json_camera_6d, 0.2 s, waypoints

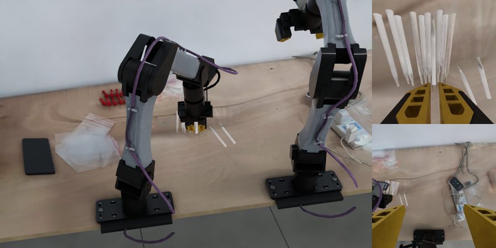R 315 -242 1295, -8 36 93, 99 -10 12, 93. L 33 12 1437, 8 67 74, 100 -4 -6, 9. Camera 972, 0 -76 -65
{"right": {"position": [0.315, -0.242, 1.295], "rotation": [-0.142, -0.927, 0.346, 0.987, -0.104, 0.124], "gripper": 0.093}, "left": {"position": [0.033, 0.012, 1.437], "rotation": [0.012, -0.746, 0.666, 0.997, -0.041, -0.064], "gripper": 0.009}}

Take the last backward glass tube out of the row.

{"right": {"position": [0.315, -0.242, 1.295], "rotation": [-0.142, -0.927, 0.347, 0.987, -0.104, 0.125], "gripper": 0.093}, "left": {"position": [0.032, 0.019, 1.444], "rotation": [-0.003, -0.746, 0.666, 0.997, -0.050, -0.051], "gripper": 0.007}}
